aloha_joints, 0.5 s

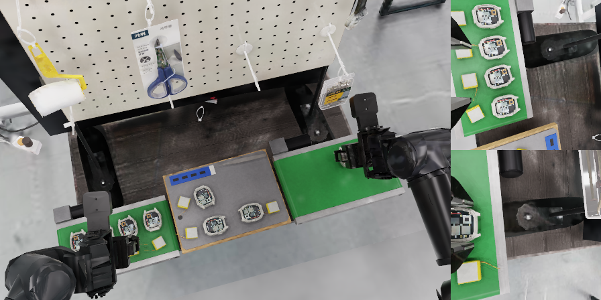R joints -30 -27 12 -74 -48 74 -19, 547 -344 137, 41 -2 -91, -5 -100 0, 41. L joints -31 48 -45 -100 100 53 53, 459 219 171, 42 -6 -91, -14 -99 0, 56. Camera 161 56 1198, 40 -10 -91, -25 -97 0
[-0.544, 0.841, -0.794, -1.749, 1.751, 0.921, 0.926, 0.52, -0.529, -0.474, 0.210, -1.283, -0.841, 1.288, -0.335, 0.38]

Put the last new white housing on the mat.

[-0.544, 0.841, -0.794, -1.749, 1.751, 0.921, 0.926, 0.52, -0.535, -0.405, 0.161, -1.386, -1.021, 1.387, -0.591, 0.19]
